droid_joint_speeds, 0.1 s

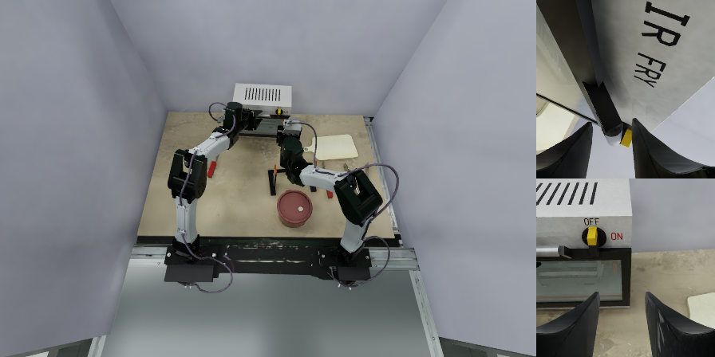R joints 40 106 63 45 42 -1, 474 -70 235, 100 -5 1, -5 -100 -1, 38. L joints -19 121 93 6 5 -97, 574 51 205, 84 -38 -39, 41 -2 91, 34. Camera -156 20 979, 47 -1 -88, 1 -100 2

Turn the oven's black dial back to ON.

[-0.09, 0.43, 0.52, -0.09, -0.12, -0.05, 0.57, 0.04, -0.37, -0.41, 0.07, 0.04, 0.02, 0.62]
